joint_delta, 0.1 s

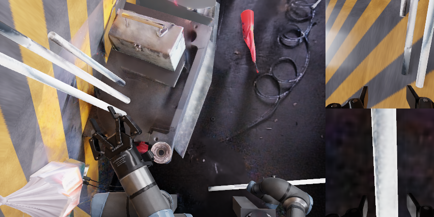R joints -121 -240 -39 10 90 -127, 145 -489 21, 1 0 -100, 99 10 1, 58. L joints -87 -66 -85 -31 118 167, 408 268 1718, 85 53 -3, -52 83 -20, 57. Camera 298 4 2526, 16 13 -98, 3 -99 -13

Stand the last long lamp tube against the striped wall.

R501497506496500500499 L500500500500500500501
